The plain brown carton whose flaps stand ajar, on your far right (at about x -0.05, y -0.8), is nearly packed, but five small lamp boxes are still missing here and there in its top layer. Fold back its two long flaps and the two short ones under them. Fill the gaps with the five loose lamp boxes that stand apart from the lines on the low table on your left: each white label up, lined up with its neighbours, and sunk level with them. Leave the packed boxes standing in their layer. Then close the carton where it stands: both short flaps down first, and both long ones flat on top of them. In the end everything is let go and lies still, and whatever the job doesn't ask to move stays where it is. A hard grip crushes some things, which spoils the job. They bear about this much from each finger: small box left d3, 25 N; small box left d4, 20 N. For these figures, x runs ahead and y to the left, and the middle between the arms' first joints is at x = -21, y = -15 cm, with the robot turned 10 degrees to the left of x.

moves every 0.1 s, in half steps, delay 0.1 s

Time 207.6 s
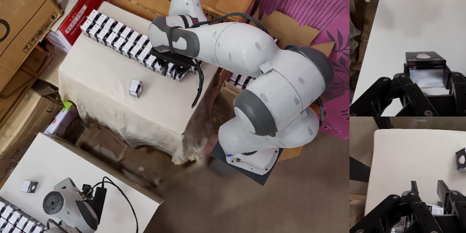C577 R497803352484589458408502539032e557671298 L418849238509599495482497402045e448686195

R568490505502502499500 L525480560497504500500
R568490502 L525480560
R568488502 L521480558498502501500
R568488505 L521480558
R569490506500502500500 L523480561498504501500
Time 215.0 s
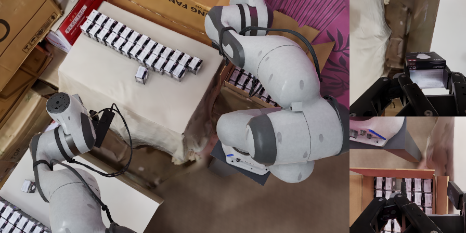C577 R552791356504592461414523545059e564673277 L423815297506599489464492407045e459689209

R442506498497498497500 L462496446
R440516499498498501500 L481496467
R438524499500500503500 L500498490
R438526499501500504500 L511500504
R438526499499498506500 L504502502
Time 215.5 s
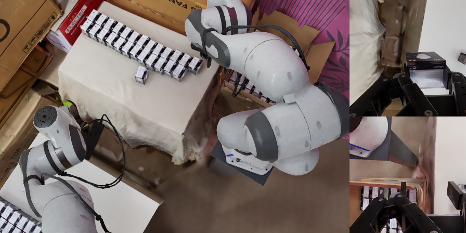C577 R536794355504591460413523543059e562672283 L417814289506599489464492407045e459686204

R438524503
R437522507498500504500
R433522510499498506500
R436520510501498507500
R438520512499498506500
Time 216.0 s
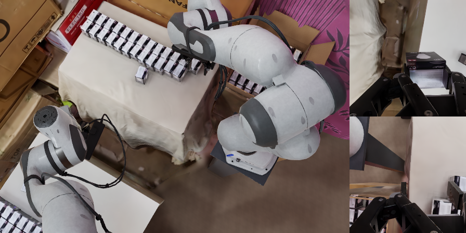C577 R519799356499591459411518541059e559671292 L417814289506599489464492407045e458686204

R436518513499500506500
R435518519499500506500
R435518519499498506500
R434518517499498506500
R434518517498498507500
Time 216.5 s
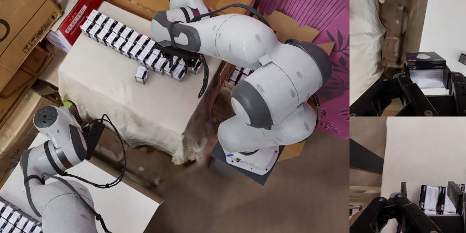C577 R502804359495591458409513539059e555672304 L417814289506599490464492407045e458686204

R436518516498498507500
R434518517499498506500
R434518517501498507500
R434518517501500507500
R463512512
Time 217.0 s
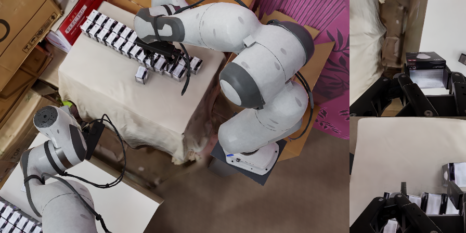C577 R484808363489590457407507537059e549675316 L417814289506599490464492407045e458686204

R469512509500498503500
R466510509500498503500
R455512511498500504500
R475510507
R485506507
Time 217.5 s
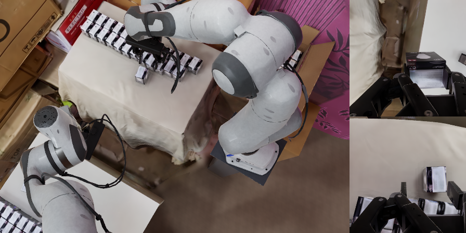C577 R474810365486589456407504536059e545677322 L417814289506599490464492407045e459686204

R484504505501500502500
R478508505
R481510505500500503500
R485506507
R487504506
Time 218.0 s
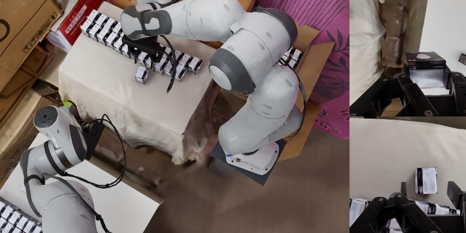C577 R470811366485588456406502535059e543679325 L417814289506599490464492407045e459686204

R487506503
R485508504500500500500
R491506505
R498504504
hold
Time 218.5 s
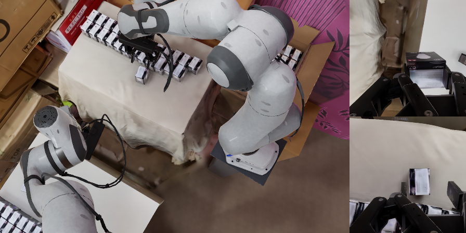C577 R467812366484588455406501535059e542680327 L417814289506599490464492407045e459686204

hold
hold
hold
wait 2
R501528492
R501554482
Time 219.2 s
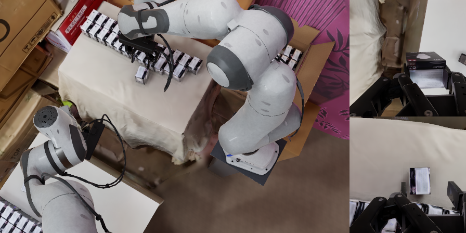C577 R467813366484588456406501535059e542681328 L417814289506599490464492407045e459686204

R498568478
R493558485
R494536492
R497528493
R497512497501500502472
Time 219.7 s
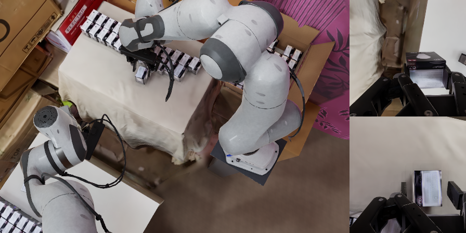C577 R467827362485588456406502535059e538684333 L417814289506599490464492407045e459686204

R499502498501500502472
R499496498498500501475
R500498497498500501485
hold
hold
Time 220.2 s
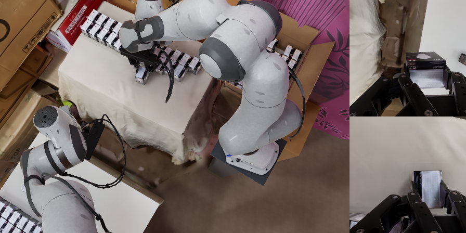C577 R467828362485588456406501535032e538685334 L417814289506599490464492407045e459686204

hold
hold
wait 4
R500460500
R500422500
R502396499
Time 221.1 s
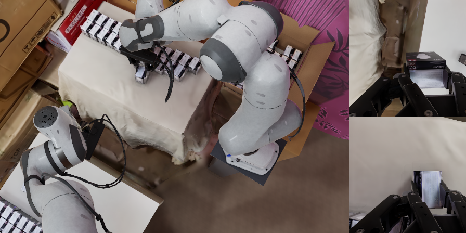C577 R466823362484588456406500535032e539684332 L417814289506599490464492407045e459686204

R503404497
R502456499
R500490500
R499510498
R497504503
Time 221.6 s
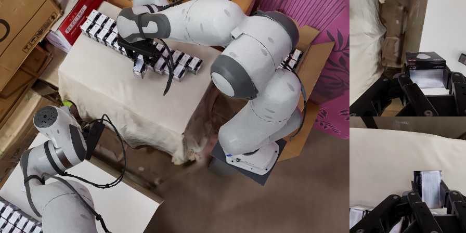C577 R467808362484588456406501535032e544678322 L417814289506599490464492407045e459686204

hold
hold
hold
hold
R530496496 L509486511
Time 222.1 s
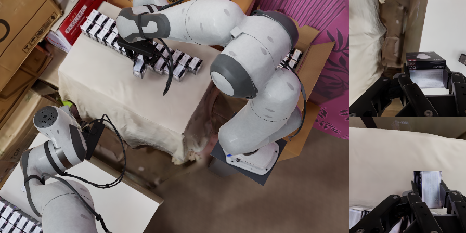C577 R466808362484588456406501535032e544677321 L417814289506599490464492407045e459686204

R561492492500502497500 L519470523
R577488490 L531480539
R570486488 L535502546
R564488487501502502500 L534524549
R569488491 L531524552
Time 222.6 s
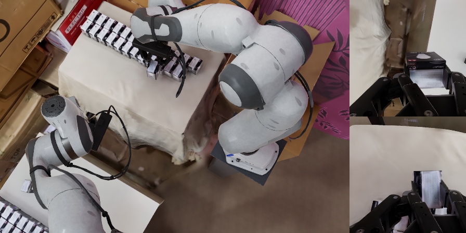C577 R482806360485589456407502536032e549674313 L424812297506599490464493407045e460687207

R570486488503502500500 L531518552
R567488487 L534518552
R567488487502502499500 L534520552
R569488491 L534518552
R569488491502502499500 L533516551
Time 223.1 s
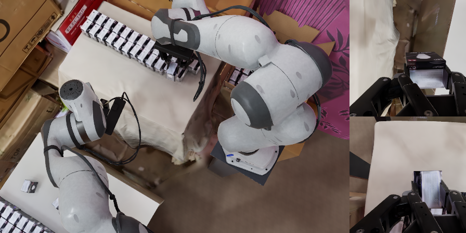C577 R500803357485589458408502538032e556671301 L434817310506599490464493407045e460694216

R569488491 L533516551
R571488489 L534514552
R569488491503502500500 L534512552
R569488491 L534510552
R568488489 L534508552
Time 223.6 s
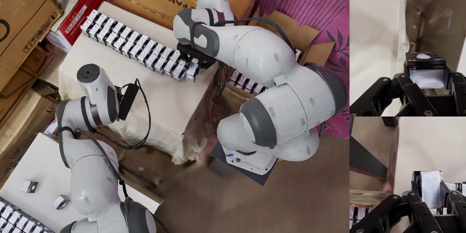C577 R518800355485590459409503540032e560671290 L444820324506599490464493407045e462702224

R569488491500500500500 L533506553
R569490493500502500500 L535504554
R569490491 L533504553
R569488491502500499500 L535504554
R569488493 L533502553
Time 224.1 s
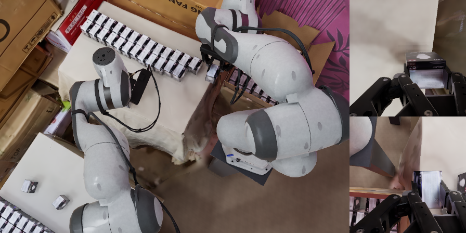C577 R536797353485590460409503542032e563672280 L454822337506599490464493407045e466712233

R569490493502500499500 L533502553
R569492493 L533502553
R567494495501502502500 L533502553
R563502498 L518502532
R562510501502502499500 L500500510
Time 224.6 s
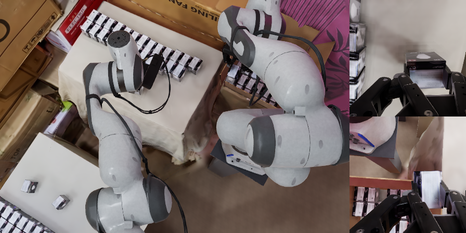C577 R554795352485591461410503543032e564673275 L464822350506599490464493407045e470725240

R558524505 L488500497
R554532510503502500500 L492500499
R551542513503504500500
R551546513
R545552508503502497500
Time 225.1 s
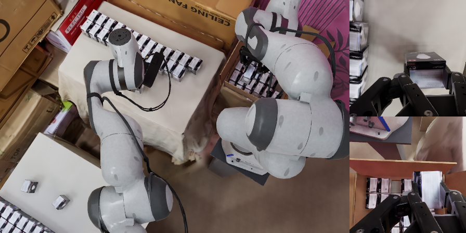C577 R569802354485591463411504546032e564672281 L464822351506599489464492407045e471728241

R541554506
R533558497
R529560492501502502500
R527564486
R526564484
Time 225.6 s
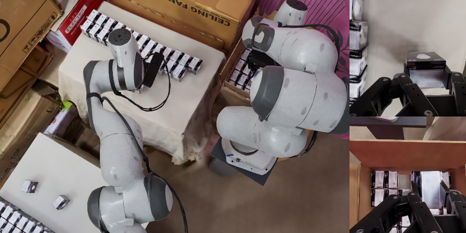C577 R579817353484592464412504548032e567671296 L463822351506599489464492407045e471728241

R523564484
R524564486
R515538490
R509532492502502499500
R505534493
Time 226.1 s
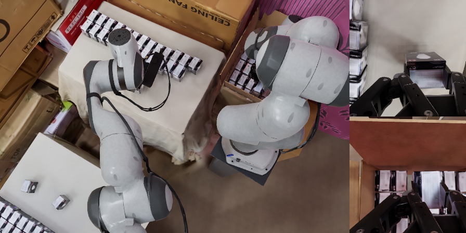C577 R584831349484592464412504548032e570673311 L463822351506599489464492407045e471728241

R506544488
R503528495
R500516500
R499516498
R498522494
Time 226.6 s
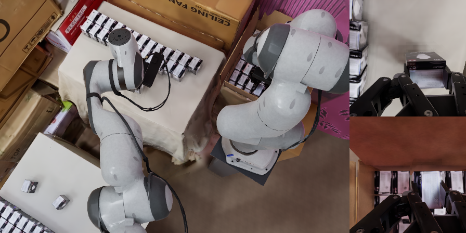C577 R585838347485592465413504549032e572675319 L463822351506599489464492407045e471728241

R497520497
R497514500
R499514498
R497516497
R497516497
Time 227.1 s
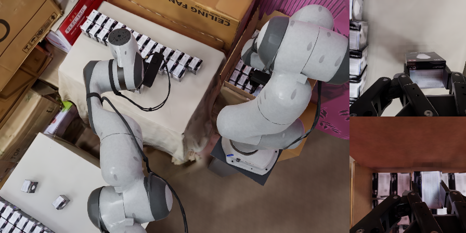C577 R585843346485592464413504549032e573677324 L463822351506599489464492407045e471728241

R499508498
hold
hold
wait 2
R500508500 L500512500
R499516496 L500524500
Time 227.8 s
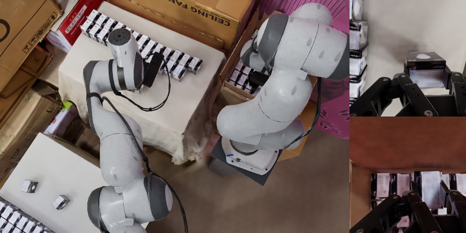C577 R584844346485592465413504549032e573678327 L463822351506599489464492407045e470728241

R502522496 L500528500
R502524499 L498524501
R501526502 L498514501
R500530503 L500514500
R501520502 L500508500
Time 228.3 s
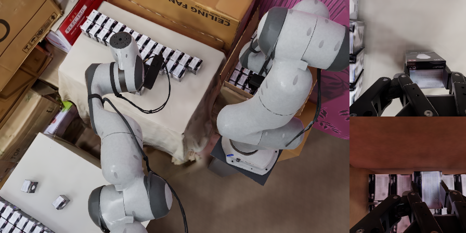C577 R585850345484592465413504549032e574681333 L463828351506599489464492407045e470731242

R501516502 L500504500
R501516502
R500522500
R500520503
R500510503
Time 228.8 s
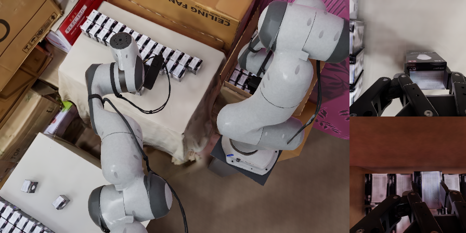C577 R585854345485592465413504549032e576684339 L464829351506599489464492407045e470731242

R500508503
R500514500
R500518500
R501514502
R501504502500500500511 L500500500500500500527
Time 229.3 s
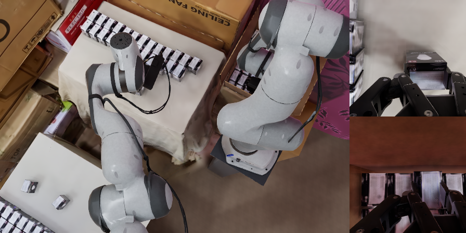C577 R585857345485592465413504549032e577687342 L463829351506599489464492407045e470731242

R500500503500500500511 L500500500500500500527
R498500501500500500508 L500500500500500500524
L500498500500500500515
L500498500500500500505
hold
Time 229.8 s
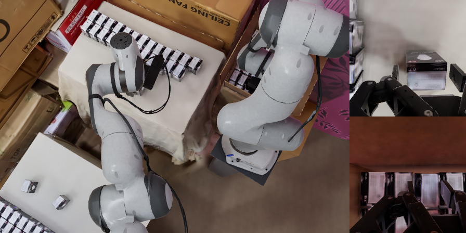C577 R585858345485592465413504549042e577686341 L463829351506599489464492407073e470730242

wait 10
R501472502 L496470495
R501442504 L491440489
R502422506 L482436474500502500500
R503424503 L476458463
R504434505499490496500 L468492454502502499500
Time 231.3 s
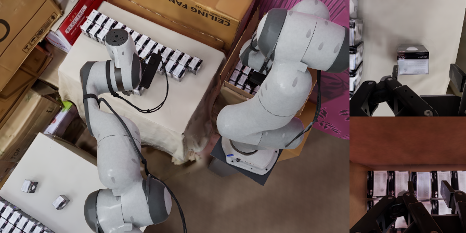C577 R585844347484592465413503549042e573678326 L460817346505599489463492407072e469720237

R503434507501484492500 L463498450503504500500
R498434510501480489500 L461498444
R499434508502478486500 L462498446503504500500
R493438511501480489530 L462500446
R483442511501482492530 L462500446502504499500
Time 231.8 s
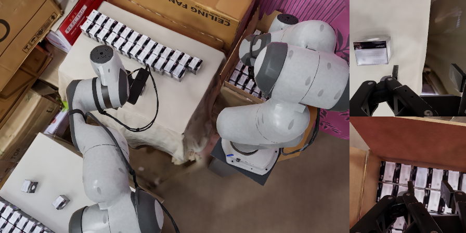C577 R584828350497594465407510534043e569672305 L450817334505599490461493408072e465707230

R469450507500490497527 L462502446
R461452506502494499517 L463504448503504500500
R451456503501500504508 L464510449
R447458504501502507500 L464510449503504500500
R444460504501502507500 L464514452
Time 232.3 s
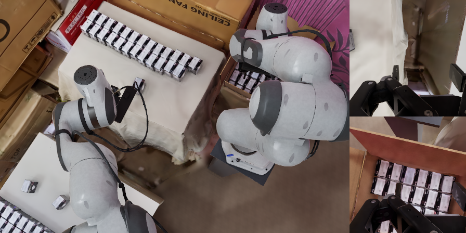C577 R574815353500594466405510528072e566671288 L439818319504599491458493409072e462698221

R445460505501502507500 L464518452504504499500
R446458503501502507500 L464524452504506499500
R447460504501502507500 L464526452503506500500
R443464505499498506500 L465526454
R441470504498494504500 L467526455503506500500
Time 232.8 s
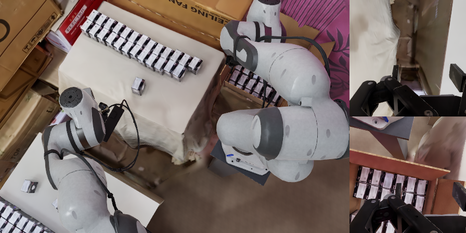C577 R560804354493594467404503529072e567673278 L429823306505600492455495411072e459694215

R441476504498490504500 L464528452504506502500
R440480502501486504500 L464528452504504502500
R439488500501480504500 L465528454503506500500
R436492500500476503500 L467528455503506500500
R434500501498474501500 L462528453503506500500
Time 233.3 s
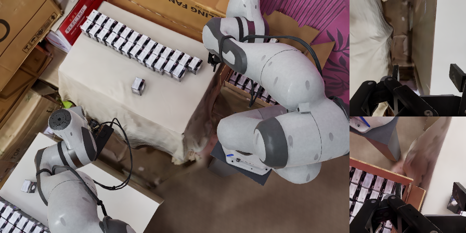C577 R541799354495594465401499512072e568673278 L418832291504600494451497413072e455693211

R433502503498470501500 L465528454501506502500
R434506501498470501500 L464526455501506502500
R436506503498470501500 L465528456503506500500
R436510503498470501500 L464530455503506500500
R433512503500470503500 L464532455
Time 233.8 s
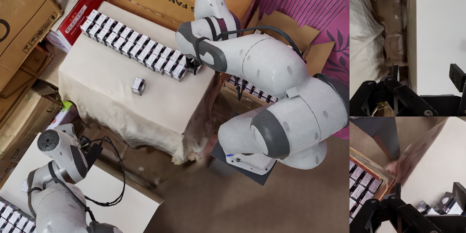C577 R525799354504593464401498486072e565671286 L409838279504600495448498415072e450693208

R433512503500468503500 L463530458503506500500
R434512501498470501500 L463530458504506502500
R436514503500470500500 L462530456504506502500
R437516504500468500500 L465530456503506500500
R436516503500468500500 L466530458503506500500
